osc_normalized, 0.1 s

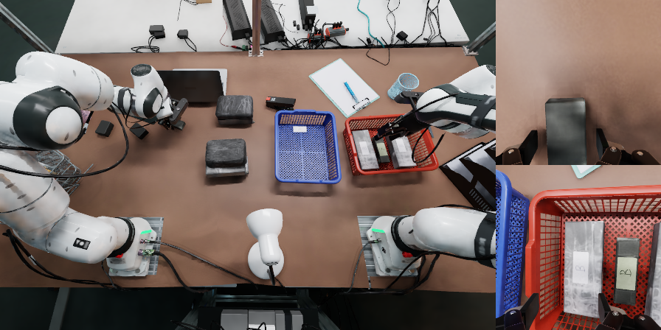R 357 -491 164, -1 24 -97, 9 -97 -24, 70. L 528 413 17, -1 1 -100, -91 41 1, 68. Camera -11 34 933, 32 2 -95, 0 -100 -2

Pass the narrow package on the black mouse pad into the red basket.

[0.003, 0.005, 0.054, 0.035, -0.014, 0.010, -0.57, 0.000, 0.000, 0.000, -0.003, -0.002, 0.008, 0.40]
